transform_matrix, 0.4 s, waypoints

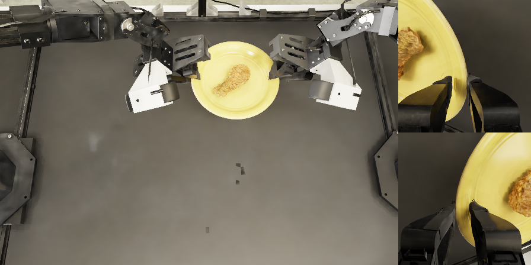R 186 -146 121, 0 45 -89, 0 89 45, 12. L 185 22 121, 0 -48 -88, 0 88 -48, 12. Camera -119 9 684, 32 0 -95, -1 -100 -1
right matrix: -1.000 0.000 0.000 0.186 0.000 0.891 0.454 -0.146 -0.001 0.454 -0.891 0.121; gripper: 0.012
left matrix: -1.000 -0.002 -0.005 0.185 0.001 0.878 -0.479 0.022 0.005 -0.479 -0.878 0.121; gripper: 0.012

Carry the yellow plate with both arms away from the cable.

right matrix: -0.999 0.030 0.028 0.180 0.040 0.887 0.461 -0.159 -0.011 0.462 -0.887 0.069; gripper: 0.000
left matrix: -1.000 0.027 -0.010 0.183 0.028 0.873 -0.486 0.007 -0.005 -0.486 -0.874 0.070; gripper: 0.000
